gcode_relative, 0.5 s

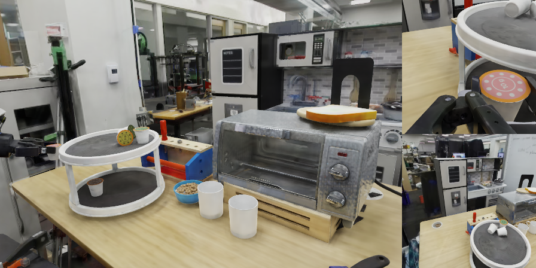R 411 440 170, 80 -56 -23, -57 -82 1, 49. Camera -31 -427 433, 81 52 -28, 53 -85 -5

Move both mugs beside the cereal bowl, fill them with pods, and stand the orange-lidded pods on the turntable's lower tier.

G91 G1 X45.7 Y-33.1 Z-45.9 A-0.6 B-0.4 C-17.5 S31.0
